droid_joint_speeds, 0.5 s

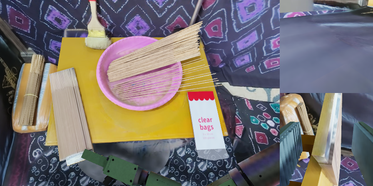R joints -33 77 -37 -107 -56 49 23, 311 28 257, 39 90 -19, 6 18 98, 40. L joints 111 -114 -68 -136 -134 -38 34, 453 382 598, 78 4 -62, -62 -2 -78, 86. Camera 267 -98 782, 41 -3 -91, -5 -100 2

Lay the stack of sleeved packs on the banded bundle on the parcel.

[0.00, 0.09, 0.04, 0.09, 0.06, -0.04, 0.00, 0.68, 0.00, 0.00, 0.00, 0.00, 0.00, 0.00, 0.00, 0.00]
